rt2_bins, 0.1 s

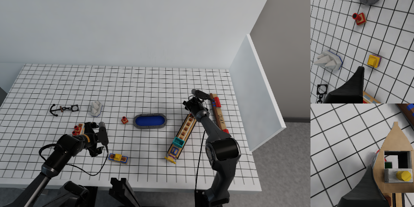R 441 -260 109, 47 -24 -85, -49 -87 -2, 61. L 223 218 188, 49 -17 -85, -86 -28 -43, 87. Camera -101 -35 988, 54 0 -84, 3 -100 2

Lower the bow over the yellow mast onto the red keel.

0 128 128 128 128 128 128 129 128 128 128 128 128 128 35
